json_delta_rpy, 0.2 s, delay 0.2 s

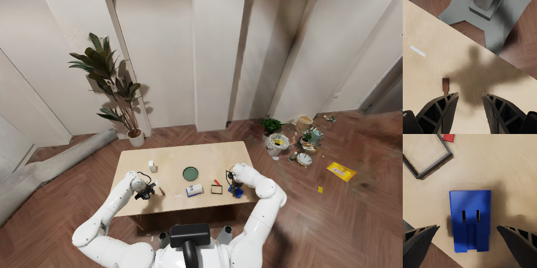R 455 -331 63, 1 1 -100, 74 -67 0, 78. L 419 292 123, 2 -17 -99, -55 82 -15, 30. Camera -78 -30 1257, 68 -5 -73, -7 -100 0

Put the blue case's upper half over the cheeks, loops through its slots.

{"right": {"position": {"x": 0.1, "y": -0.6, "z": 0.3}}}
